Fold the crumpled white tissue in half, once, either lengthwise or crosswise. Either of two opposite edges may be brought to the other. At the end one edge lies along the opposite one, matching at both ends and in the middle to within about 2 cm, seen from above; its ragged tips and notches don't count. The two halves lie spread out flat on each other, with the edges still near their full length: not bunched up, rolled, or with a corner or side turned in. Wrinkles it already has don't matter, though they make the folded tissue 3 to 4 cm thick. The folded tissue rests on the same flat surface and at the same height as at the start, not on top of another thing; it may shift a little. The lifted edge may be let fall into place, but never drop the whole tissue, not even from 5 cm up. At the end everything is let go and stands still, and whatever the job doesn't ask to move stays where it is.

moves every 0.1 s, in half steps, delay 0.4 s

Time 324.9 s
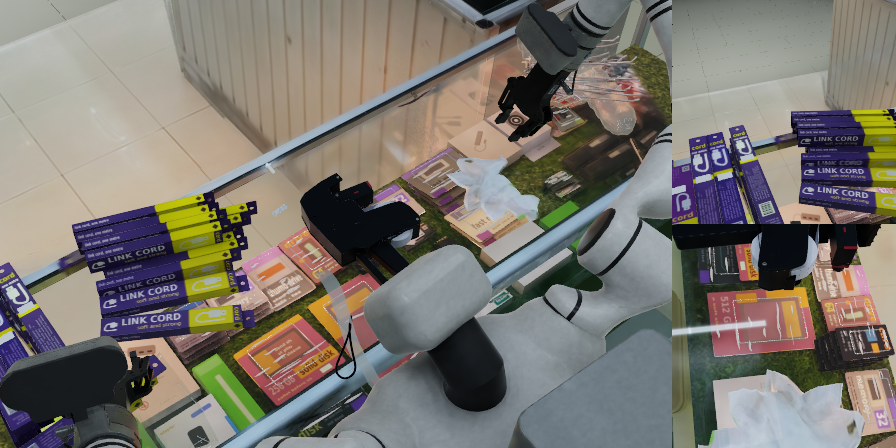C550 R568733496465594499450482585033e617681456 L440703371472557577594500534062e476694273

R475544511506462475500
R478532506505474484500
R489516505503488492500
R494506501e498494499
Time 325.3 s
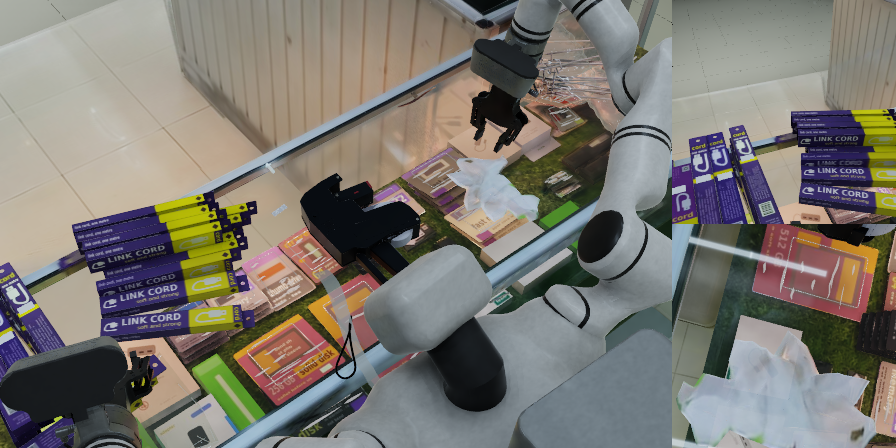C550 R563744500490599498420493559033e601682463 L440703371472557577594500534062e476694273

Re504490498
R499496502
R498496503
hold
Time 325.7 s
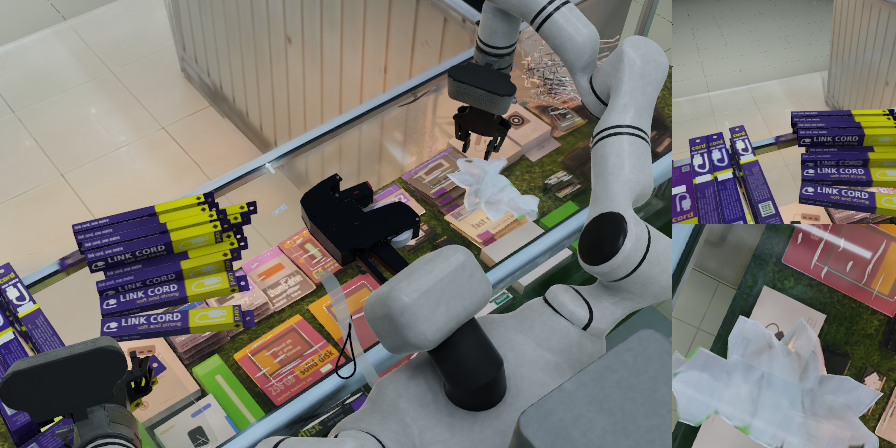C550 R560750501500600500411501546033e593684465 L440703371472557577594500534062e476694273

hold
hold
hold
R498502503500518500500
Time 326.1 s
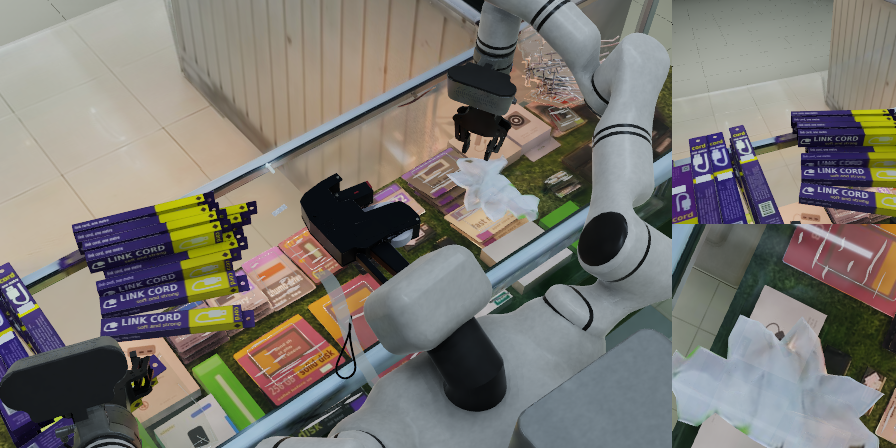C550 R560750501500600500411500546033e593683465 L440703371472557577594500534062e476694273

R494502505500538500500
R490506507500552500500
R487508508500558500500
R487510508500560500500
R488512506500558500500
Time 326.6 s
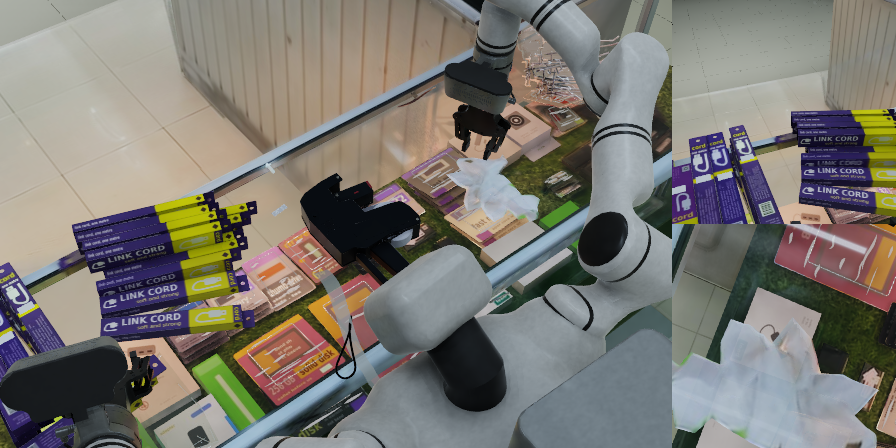C550 R560750502500600500416500555033e593683465 L440703371472557577594500534062e476694273

R492510504500544500500
R493508502500530500500
R496504502500514500500
hold
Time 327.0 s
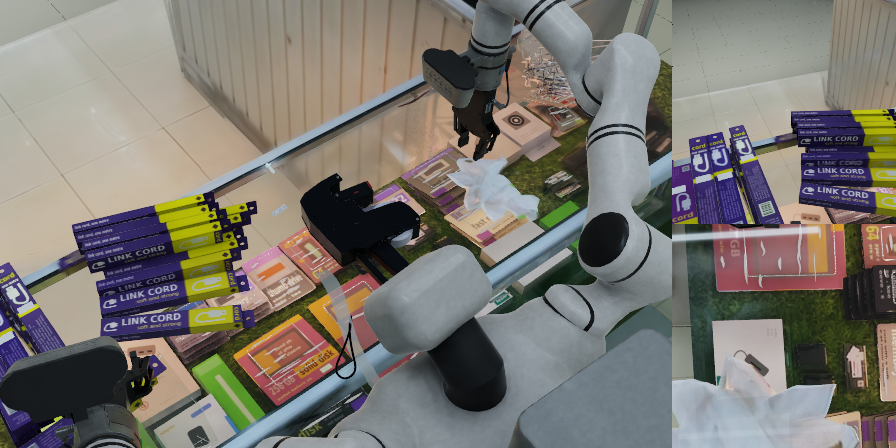C550 R558751504500600500448500585033e591683466 L440703371472557577594500534062e476694273

hold
hold
R498516496
R495530494
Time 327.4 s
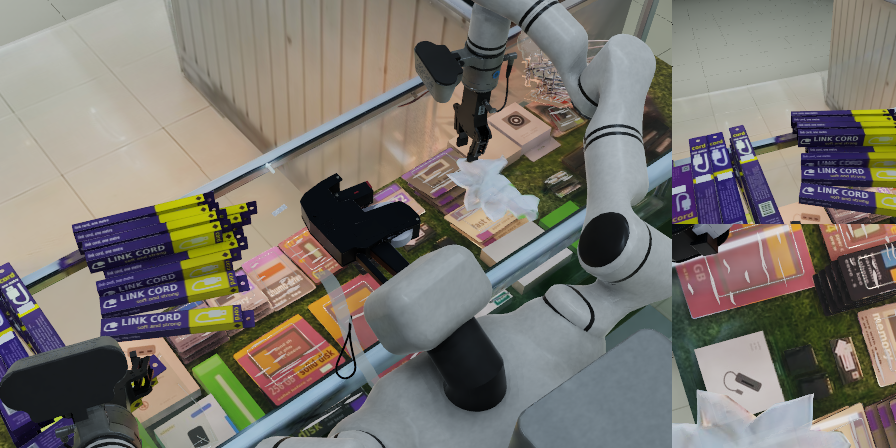C550 R557752504500600500464500593033e590684466 L440703371472557577594500534062e476694273

R496528495
R498518496
R500510497
R500508497
R500504497
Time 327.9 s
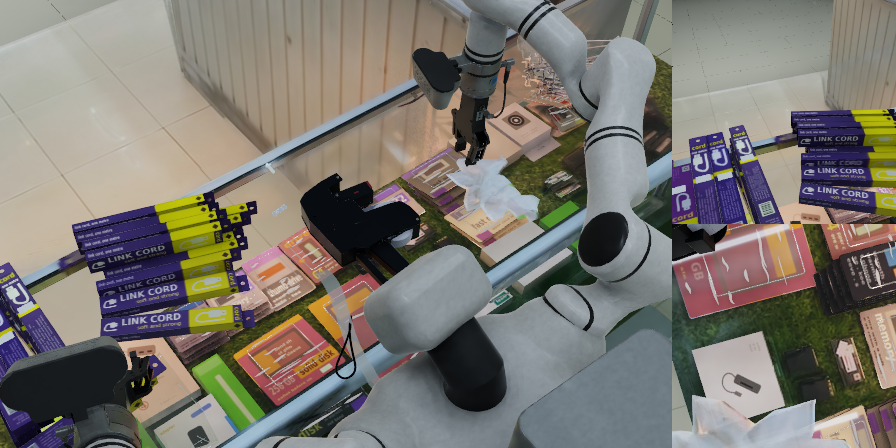C550 R556755504500600501464500593033e590686466 L440703371472557577594500534062e476694273

R501504498
hold
hold
hold
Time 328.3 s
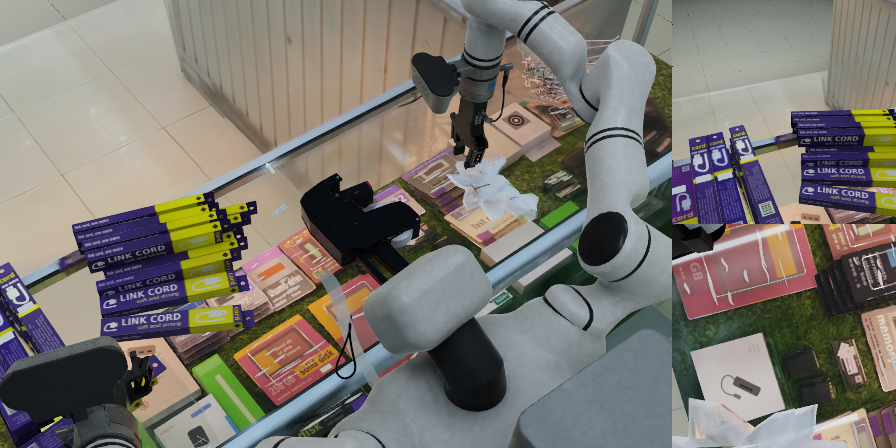C550 R556756504500600501464500593033e591687466 L440703371472557577594500534062e476694273

hold
hold
hold
hold
R498502499500502500467
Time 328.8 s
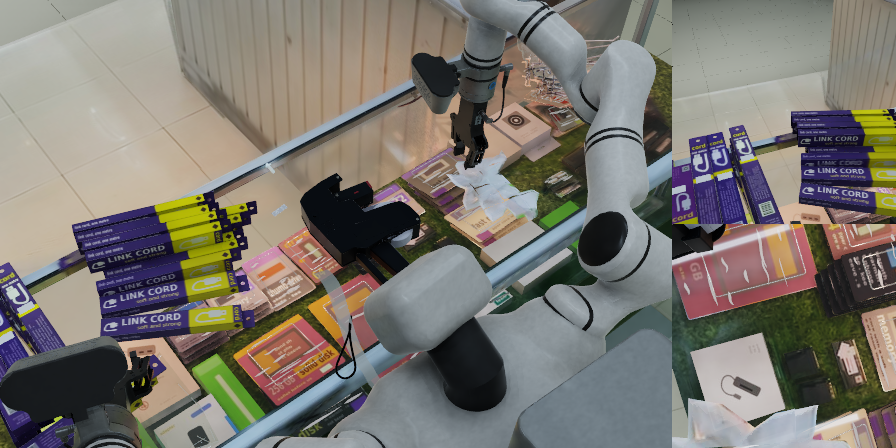C550 R556757504500600500464500593033e591687466 L440703371472557577594500534062e476694273

R498502499500502500467
R500500500500500500480
R500498500500500500491
R500498500500500500491
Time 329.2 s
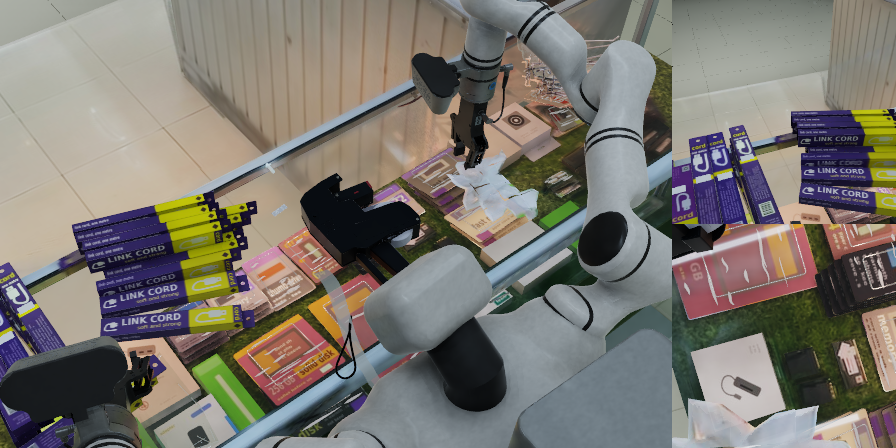C550 R556757504500600500464500593026e591687466 L440703371472557577594500534062e476694273

R500498500500500500491
hold
hold
hold
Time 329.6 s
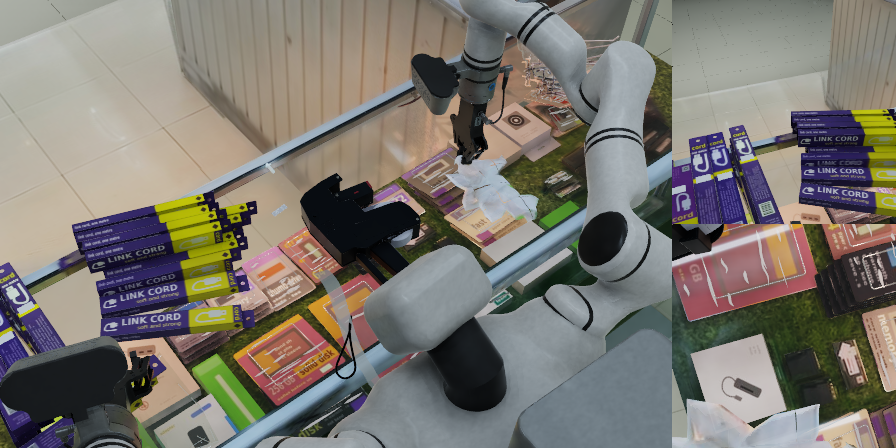C550 R556757504500600500465500594010e591687466 L440703371472557577594500534062e476694273

hold
R501480498515498506491
R502460497531498512491
R511450498538498513491
R516452499539500511491
R512444501538500513491
R510436503536500512491
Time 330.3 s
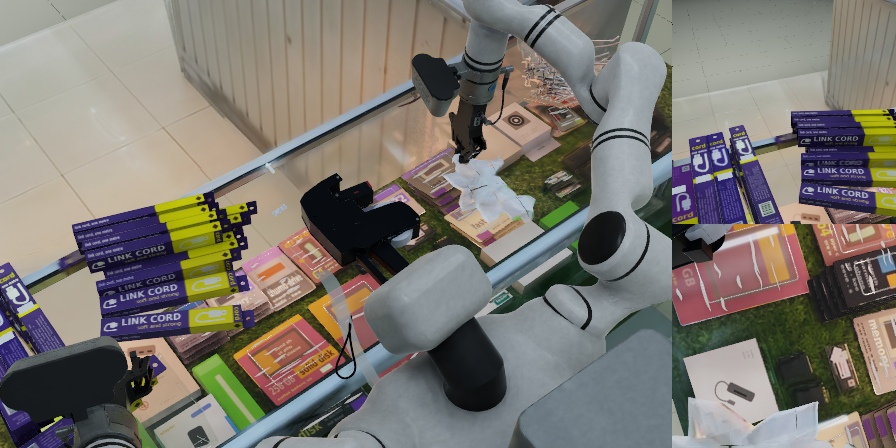C550 R555754503496600507465492593010e596687465 L440703371472557577594500534062e476694273

R506426509519500504491
R505418514
R494408518490502497491
R493410517482500494491
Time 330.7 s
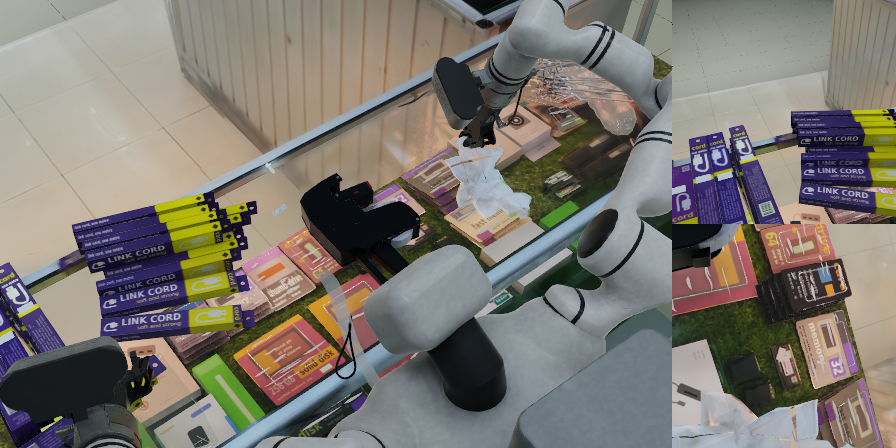C550 R555743503486593534467464587010e612682459 L440703371472557577594500534062e476694273

R486420509481500496491
R483436503482500497491
R487466501491500498491
R488488499
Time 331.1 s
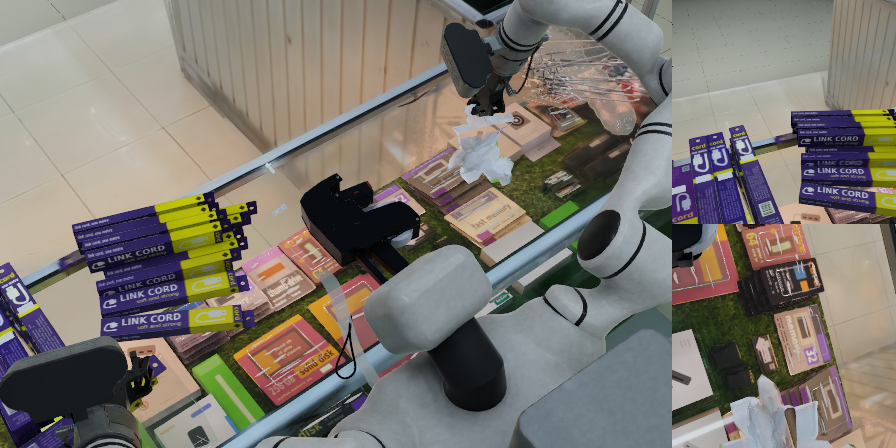C550 R557727506488594533466465587010e609674458 L440703371472557577594500534062e476694273

hold
hold
hold
hold
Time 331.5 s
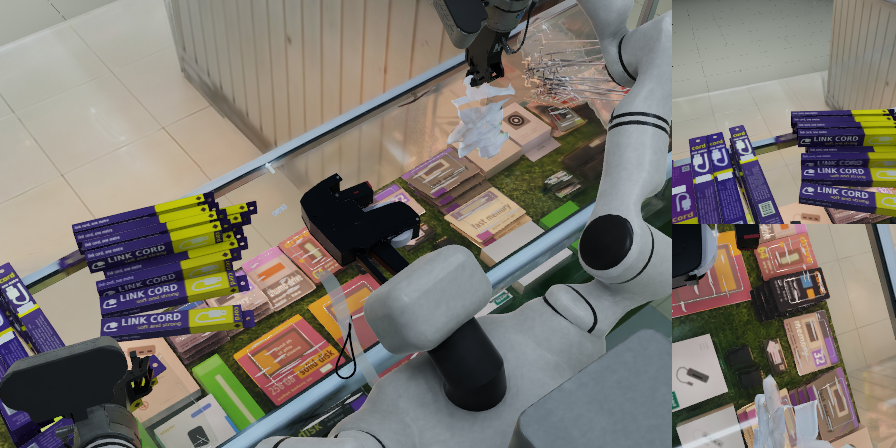C550 R555717507490597524465474590010e596667460 L440703371472557577594500534062e476694273

hold
hold
hold
hold
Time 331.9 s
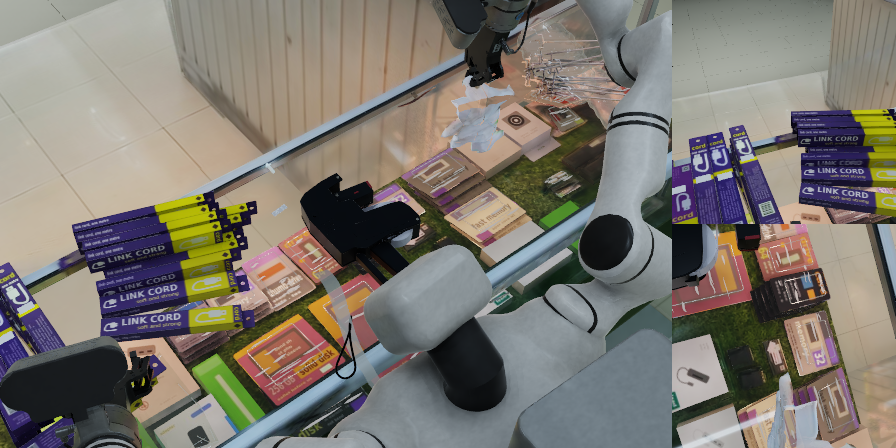C550 R555717507490597524465474590010e596667460 L440703371472557577594500534062e476694273

hold
hold
hold
hold
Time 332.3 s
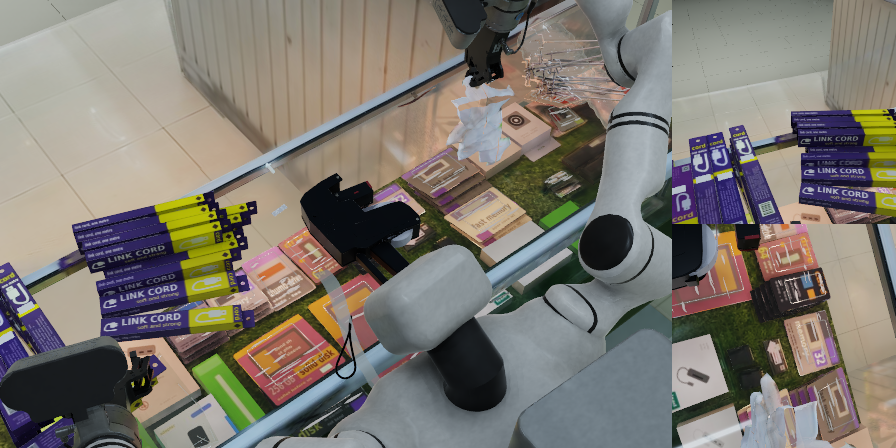C550 R555717507491597524465474590010e596667460 L440703371472557577594500534062e476694273

hold
hold
hold
hold
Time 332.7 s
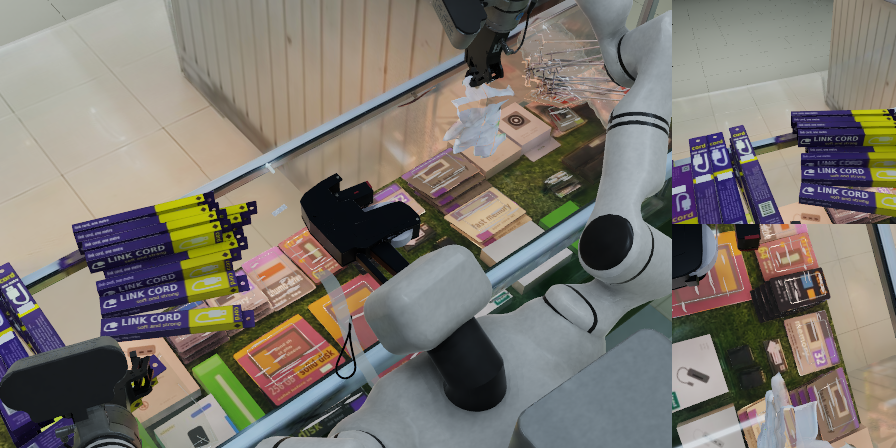C550 R555717507491597524465474590010e596667460 L440703371472557577594500534062e476694273

hold
hold
hold
hold
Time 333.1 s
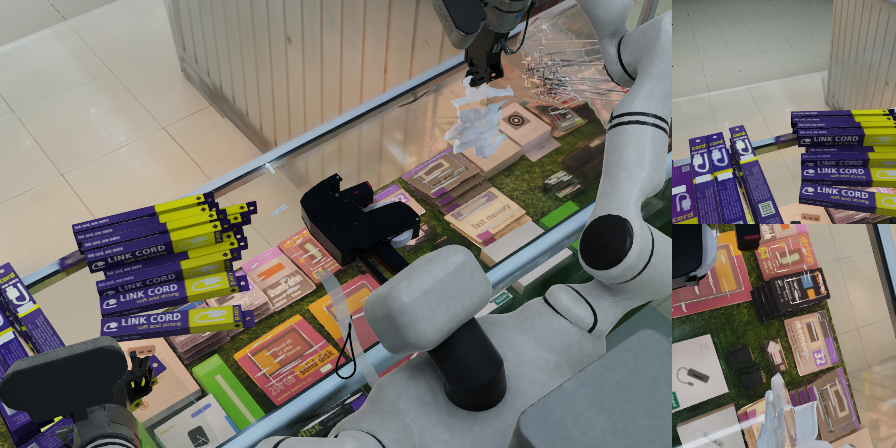C550 R555717507491597524465474590010e596667460 L440703371472557577594500534062e476694273

hold
hold
hold
hold
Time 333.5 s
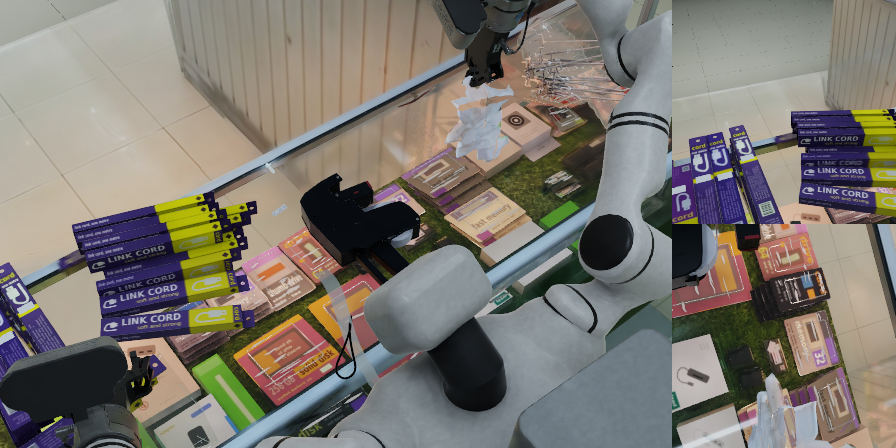C550 R555717507491597524465474590010e596667460 L440703371472557577594500534062e476694273

hold
hold
hold
hold
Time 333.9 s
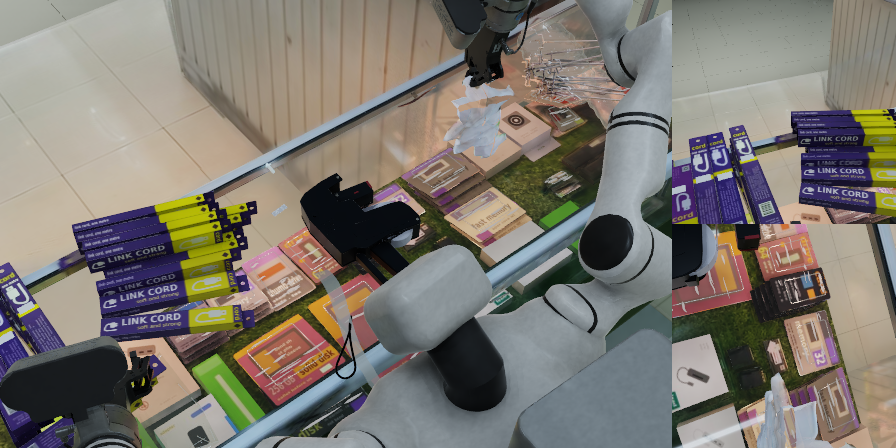C550 R555717507491597524465474590010e596667460 L440703371472557577594500534062e476694273

hold
hold
hold
hold
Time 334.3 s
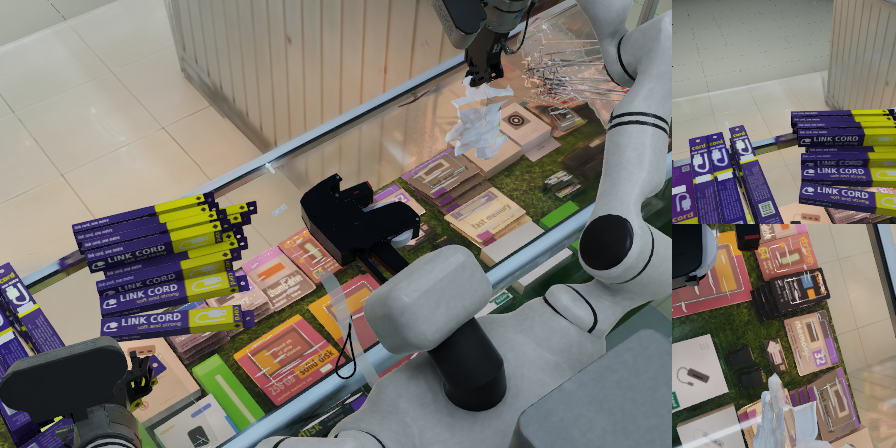C550 R555717507491597524465474590010e596667460 L440703371472557577594500534062e476694273

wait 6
R501514498
R501528498498502499491
R510536473
R517536446
R528536441
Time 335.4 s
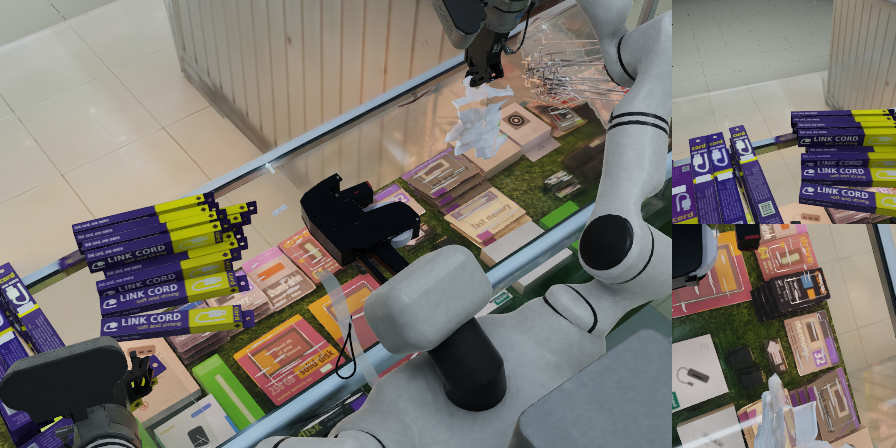C550 R555717507491597524465474590010e597668460 L440703371472557577594500534062e476694273

R529538450e565498473
R522546464e551502478
R518550476497502498491
R509554487492500497491
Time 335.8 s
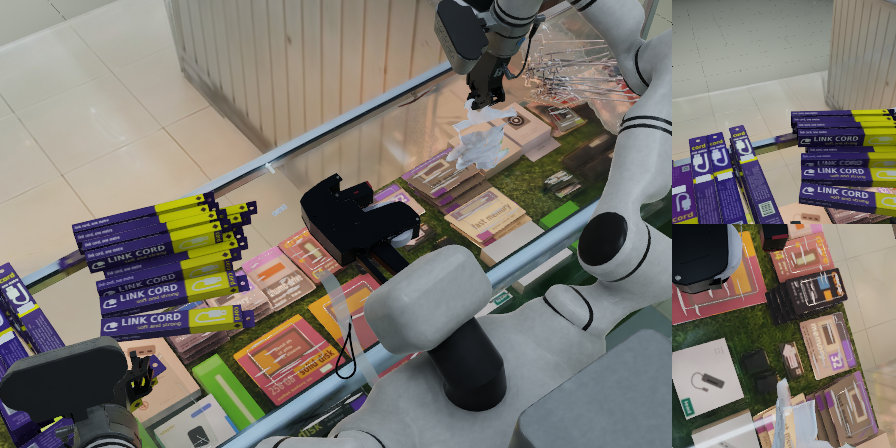C550 R556724499491597524466475591010e604671459 L440703371472557577594500534062e476694273

R502558494491500498491
R497550508491500498491
R494542515490500497491
R485532527490500497491
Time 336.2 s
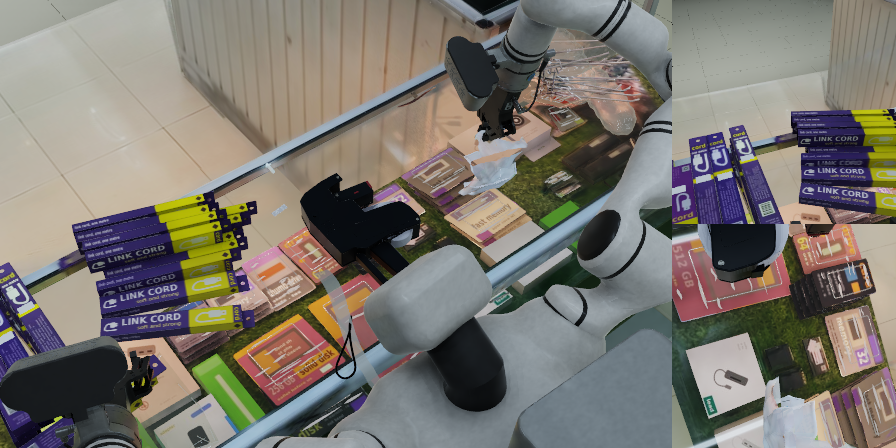C550 R560733492492597522466476591009e612673457 L440703371472557577594500534062e476694273

R482528531488500496491
R482526531485500497491
R483526527485500497491
R486522519488500496491
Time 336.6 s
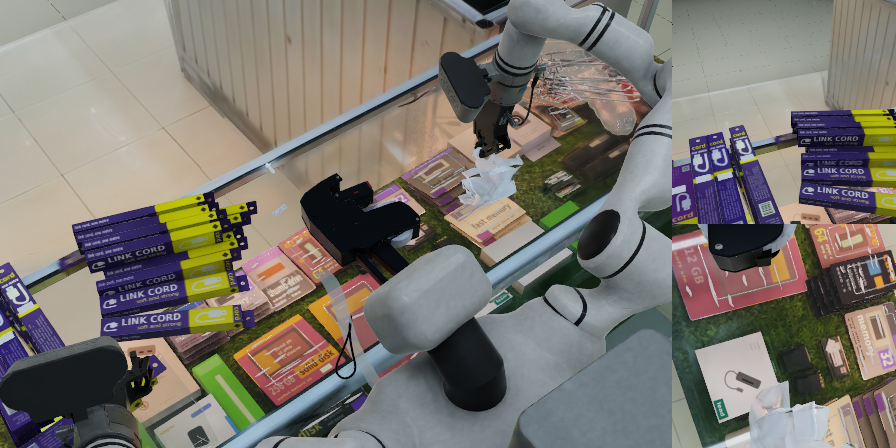C550 R560743494495599516465484592009e609678459 L440703371472557577594500534062e476694273

R488520513490500497491
R491512506
R494504501
hold
